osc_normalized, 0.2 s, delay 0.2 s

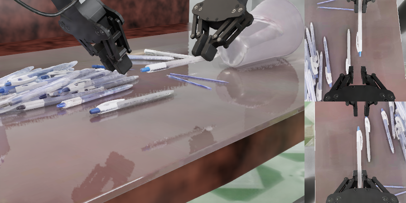R 242 103 60, -1 57 -82, 100 1 0, 9. L 248 238 64, 0 -57 -82, -100 -1 0, 16. Camera -132 496 160, 74 -60 -30, -63 -77 -1

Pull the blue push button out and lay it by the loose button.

[0.001, -0.009, -0.006, 0.000, 0.000, 0.000, 1.00, -0.001, -0.008, 0.001, -0.004, 0.000, -0.002, 0.54]
